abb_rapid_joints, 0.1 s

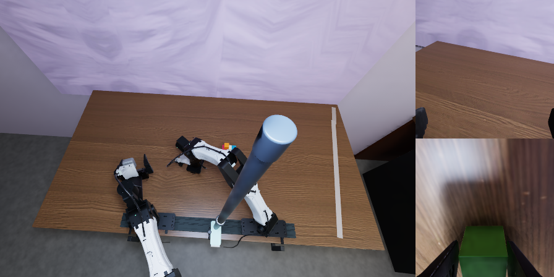R joints 50 131 94 -55 0 -27, 268 74 17, -1 -2 -100, 98 -22 -1, 35. L joints 30 4 4 -8 14 -1, 223 336 206, 95 29 -11, 29 -95 7, 96. Camera -100 18 1009, 49 1 -87, 5 -100 2
T_ROB_R: MoveAbsJ [49.9,130.8,94.3,-55.1,0.0,-26.9], vmax, fine, tool0;
T_ROB_R: g_MoveTo 35.3;
T_ROB_L: MoveAbsJ [29.6,3.9,4.1,-7.5,13.6,-1.4], vmax, fine, tool0;
T_ROB_L: g_MoveTo 96.0;

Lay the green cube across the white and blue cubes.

T_ROB_R: MoveAbsJ [49.8,130.5,94.5,-55.0,0.0,-27.4], vmax, fine, tool0;
T_ROB_R: g_MoveTo 34.2;
T_ROB_L: g_MoveTo 96.2;
